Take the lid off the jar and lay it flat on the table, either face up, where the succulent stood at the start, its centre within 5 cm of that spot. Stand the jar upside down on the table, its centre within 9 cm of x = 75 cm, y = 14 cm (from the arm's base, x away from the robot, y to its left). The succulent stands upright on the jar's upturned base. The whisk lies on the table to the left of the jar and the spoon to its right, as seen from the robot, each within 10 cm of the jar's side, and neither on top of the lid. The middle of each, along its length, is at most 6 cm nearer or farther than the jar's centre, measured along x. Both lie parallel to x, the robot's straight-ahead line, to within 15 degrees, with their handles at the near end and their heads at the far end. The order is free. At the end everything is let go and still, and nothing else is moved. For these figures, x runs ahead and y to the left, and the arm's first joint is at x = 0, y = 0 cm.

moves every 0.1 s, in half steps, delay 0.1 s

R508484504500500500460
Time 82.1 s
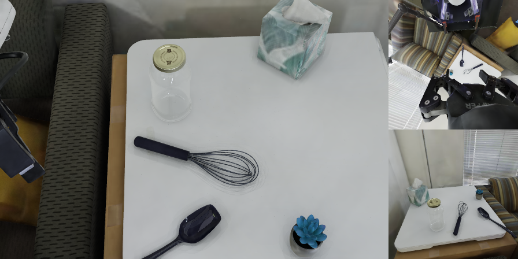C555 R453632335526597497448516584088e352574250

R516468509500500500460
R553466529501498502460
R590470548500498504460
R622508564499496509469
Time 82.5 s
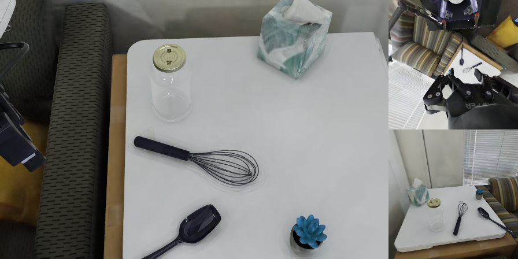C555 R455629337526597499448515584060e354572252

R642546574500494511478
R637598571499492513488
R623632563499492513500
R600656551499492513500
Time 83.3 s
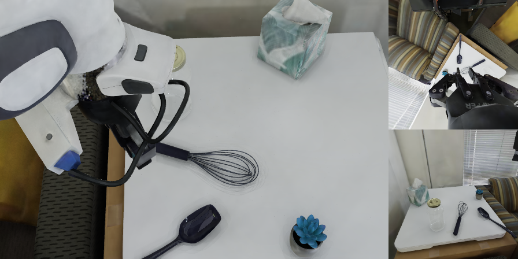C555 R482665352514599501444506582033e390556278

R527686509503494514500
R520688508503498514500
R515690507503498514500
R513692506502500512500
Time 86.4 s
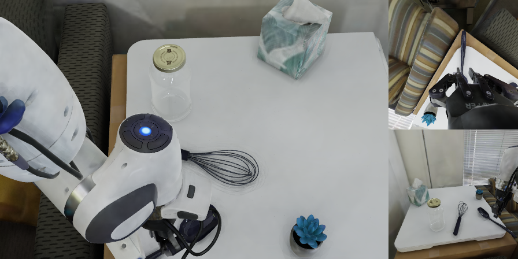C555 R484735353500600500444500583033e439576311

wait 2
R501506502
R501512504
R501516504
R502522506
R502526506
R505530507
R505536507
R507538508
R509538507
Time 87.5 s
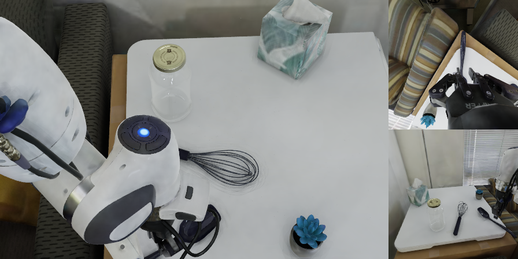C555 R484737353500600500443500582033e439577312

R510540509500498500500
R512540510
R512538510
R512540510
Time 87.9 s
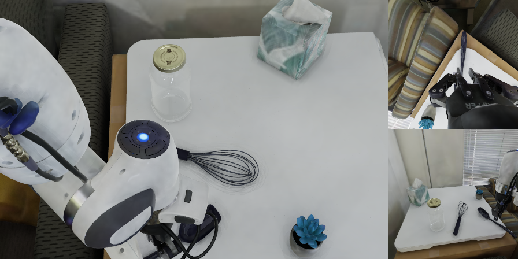C555 R483739353499600500443500582033e441579313

R512540510
R512540509
R512540509
R512540509
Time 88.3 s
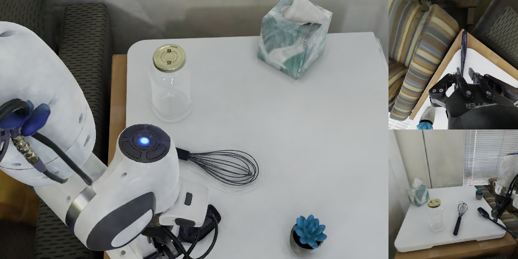C555 R483742353499600500443500582033e442580314

R512540510
R512538510
R512536510
R512536509
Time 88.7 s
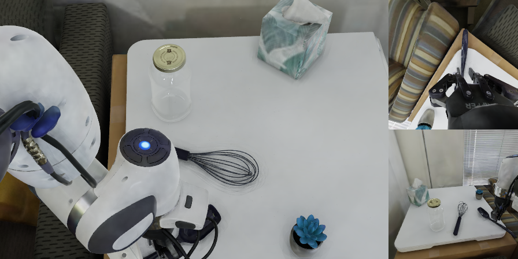C555 R483744353499600500443500582033e443582315

R512536509
R512536509
R512536509
R512536509
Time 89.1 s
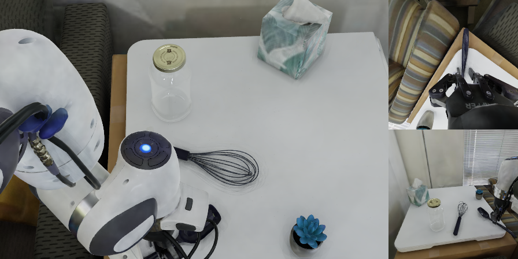C555 R483746354499600500443500582033e444584316

R511536507
R511536507
R511538507
R510538509
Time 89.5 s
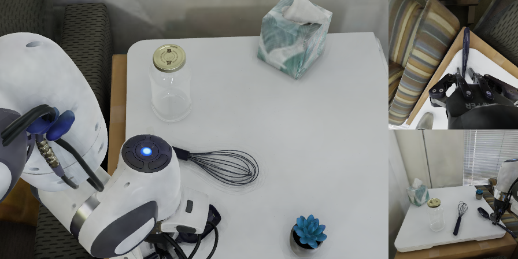C555 R483748353499600500443500582033e445585317

R510538509
R500500500
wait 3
R500500500500500500467
R500500500500500500467
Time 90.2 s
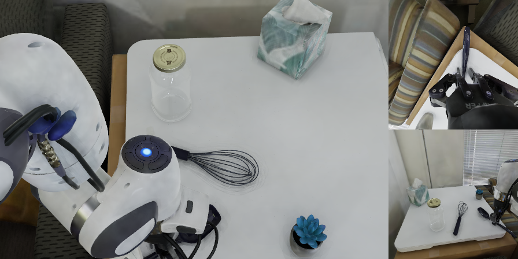C555 R484748354500600500443500582030e445585317

R500500500500500500471
R499502498500500500480
R499502498500500500488
R499502498500500500489
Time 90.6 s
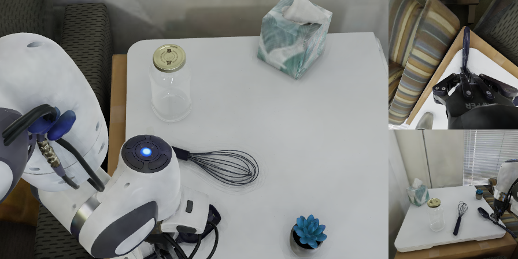C555 R484748353500600500442500582012e444584317

R499502498500500500489
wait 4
R500482500
R500460500
R523430511
R545404524
R584394542
R615394558
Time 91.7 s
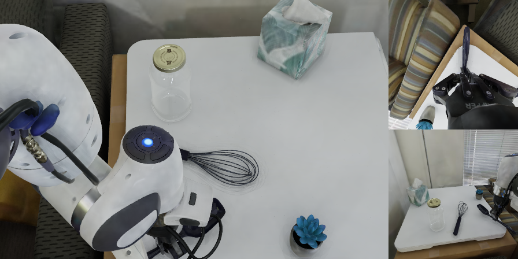C555 R487741355501600500443501582012e443581315

R642414574500496504490
R657436581500494504490
R665470589502492506490
R669498596503492508490
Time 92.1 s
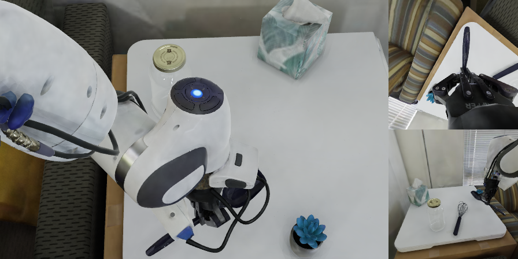C555 R509724364503600499443503582012e443580312

R666536597503492508490
R662562598503494509490
R645584592503494509490
R629596585503494509490
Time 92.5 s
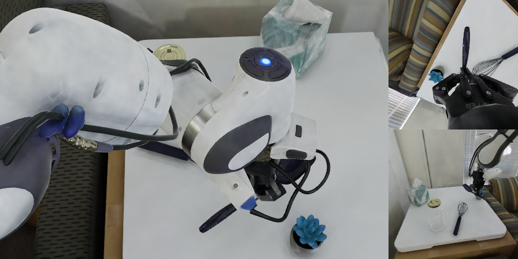C555 R531726374503600498442504582012e452593316

R603598571505494509490
R581596558505494509490
R554582544505494507490
R533568533505494507490
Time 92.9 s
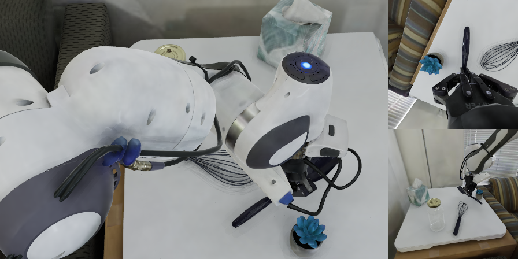C555 R543738381503600498442503581012e460610321

R520550525505494507490
R509538520505494507490
R506526517505494507490
R504522516505496507490
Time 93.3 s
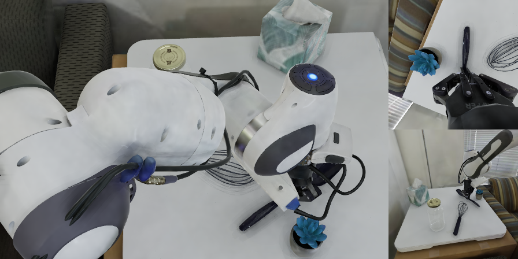C555 R546744382503600498442503581012e462618322

R501516515505496507490
R499514513505496507490
R499512513505496507490
R499510513505496507490
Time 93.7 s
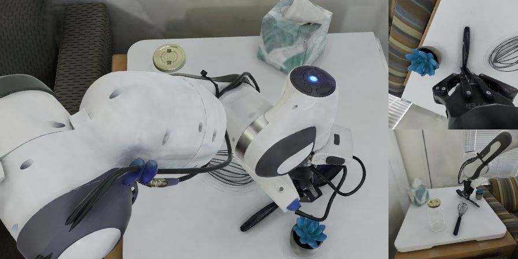C555 R546745382503600498442503581012e462619322

R499510513505496507490
R499510513505496507490
R498510511505496507490
R499508509505498507490
R500504504
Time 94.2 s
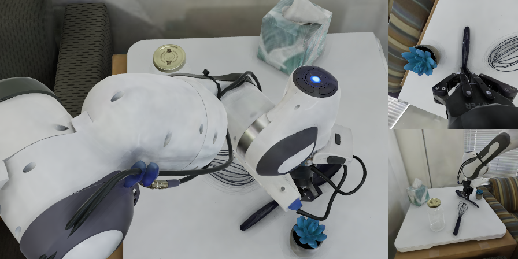C555 R546746384501600499440501580012e462621322

R501502504
R499502503
hold
hold
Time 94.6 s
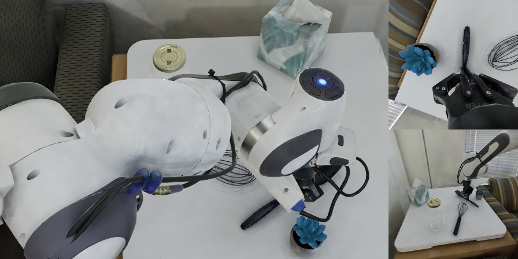C555 R546746384499600501440499580012e463622322

hold
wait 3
R499500498499500498540
R499498498499500498540
R499498498499500498540
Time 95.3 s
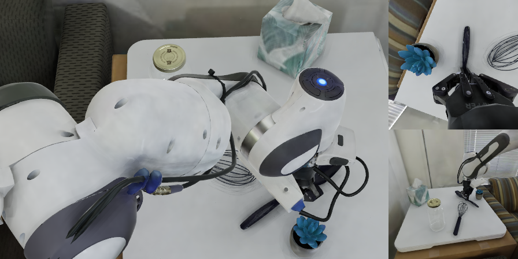C555 R546746384499600501440499580017e463622322

R499498498499500498540
R499478498499500498540
R499460498499500498540
R501420497499500498538
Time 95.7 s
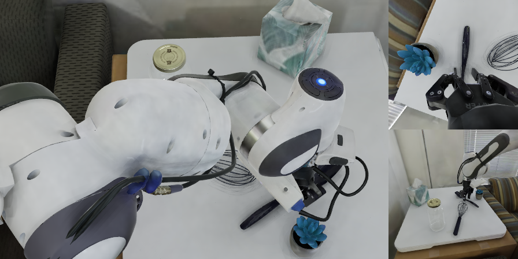C555 R546746384500600501440499580059e463620322

R502384495497500499529
R499356475502500495519
R493342451505500492510
R485356414509500488500
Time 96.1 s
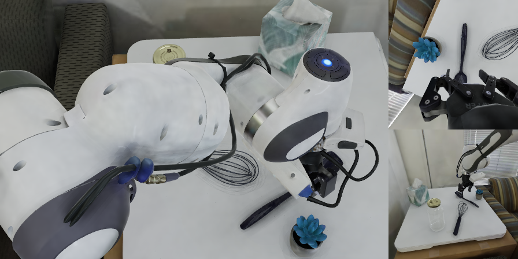C555 R550731386504600503440500580088e461612319

R483374383512500485500
R475414356513498484500
R467444342515498482500
R460486357513498484500
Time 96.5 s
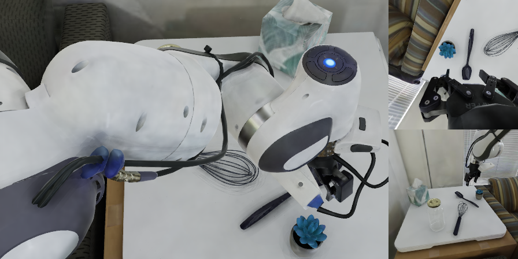C555 R553716370514598510441500581088e458595311

R457514377510498488500
R458532422508496493500
R468540459506496493500
R476522486503496497500
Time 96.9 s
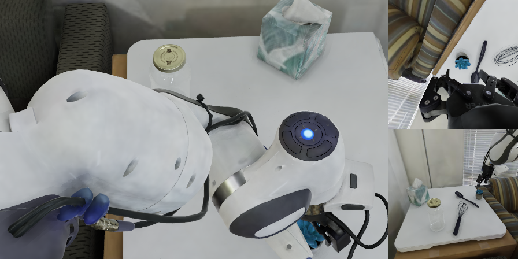C555 R549722354520597514441500581088e456589303

R487506500
R495496504
R500492504
R501492502
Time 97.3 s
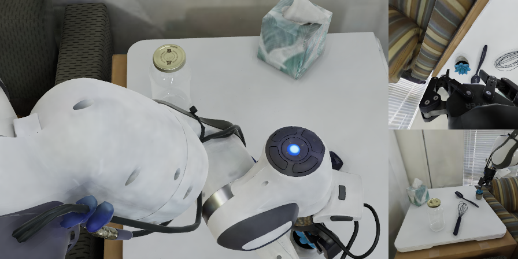C555 R548723354520597515441500580088e457589302

R501492502
R500494500
R500494500
R499494498
